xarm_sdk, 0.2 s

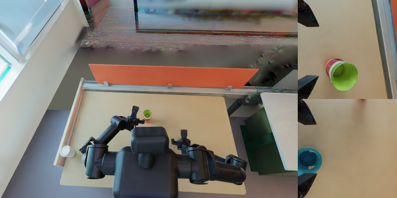R 284 -252 122, 50 3 -86, 4 -100 -1, 103. L 440 119 167, 49 -11 -87, -23 -97 0, 103. Camera -85 -21 1481, 49 3 -87, 5 -100 -1
right.set_servo_cartesian([284.1, -251.9, 121.6, -179.6, -30.4, 2.3])
right.set_gripper_position(849)
left.set_servo_cartesian([440.3, 118.7, 166.9, -179.9, -30.0, -13.6])
left.set_gripper_position(850)

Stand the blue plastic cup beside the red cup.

right.set_servo_cartesian([270.2, -261.8, 114.9, -180.0, -30.0, 1.7])
right.set_gripper_position(847)
left.set_servo_cartesian([441.6, 120.1, 168.7, -179.7, -30.1, -13.5])
